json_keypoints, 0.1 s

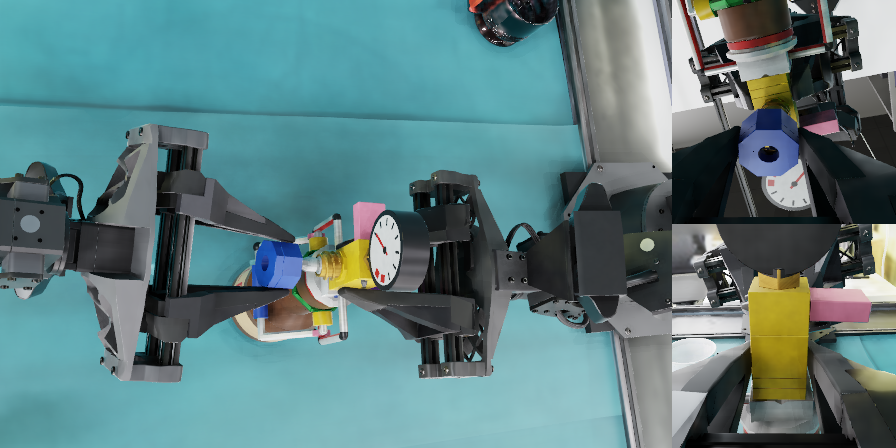R -43 -19 212, 7 99 10, 100 -7 -1, 25. L -38 45 218, -7 -98 -17, 96 -11 24, 29. Camera -114 199 696, 19 -38 -90, -9 -92 37
{"right": {"points": [-50.9, -137.9, 199.7, -65.2, -17.2, 212.1, -19.9, -20.4, 211.9]}, "left": {"points": [-28.9, 162.5, 238.5, -14.0, 41.8, 223.7, -61.4, 47.4, 212.0]}}

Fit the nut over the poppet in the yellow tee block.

{"right": {"points": [-50.9, -137.9, 199.7, -52.5, -18.1, 212.1, -32.5, -19.5, 211.9]}, "left": {"points": [-28.9, 160.4, 239.3, -28.1, 41.5, 220.4, -47.3, 43.8, 215.6]}}
